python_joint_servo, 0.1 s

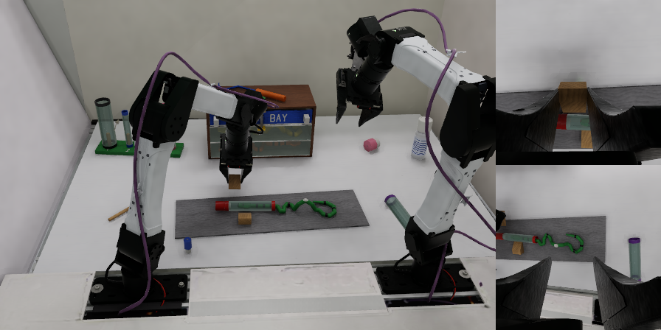R joints 22 80 88 -63 3 24, 300 -182 247, 54 15 -83, -1 -98 -19, 53. L joints -36 109 79 -39 -16 -30, 346 94 53, 43 3 -90, -4 -100 -5, 32. Camera -765 120 822, 83 -5 -55, -5 -100 0
right.servo_j([0.376, 1.403, 1.536, -1.100, 0.057, 0.422])
right.gripper.move(0.053)
left.servo_j([-0.629, 1.905, 1.374, -0.677, -0.286, -0.523])
left.gripper.move(0.032)

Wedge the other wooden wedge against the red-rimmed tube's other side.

right.gripper.move(0.054)
left.servo_j([-0.699, 1.826, 1.323, -0.654, -0.316, -0.588])
left.gripper.move(0.000)
